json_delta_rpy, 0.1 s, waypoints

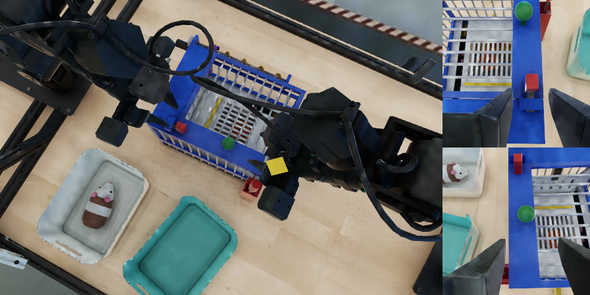R 9 -8 228, -2 64 -77, 100 2 -1, 40. L -1 156 208, 2 -57 -82, -100 -3 0, 29. Camera -119 -3 732, 20 10 -97, 45 -89 0

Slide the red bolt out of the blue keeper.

{"right": {"position": {"x": -2.0, "y": 24.4, "z": -14.1}, "rotation": {"roll": -6.0, "pitch": -1.0, "yaw": 1.3}, "grip": 0.50}, "left": {"position": {"x": 0.2, "y": -0.3, "z": -0.4}, "rotation": {"roll": 0.0, "pitch": 0.1, "yaw": 0.1}, "grip": 0.35}}
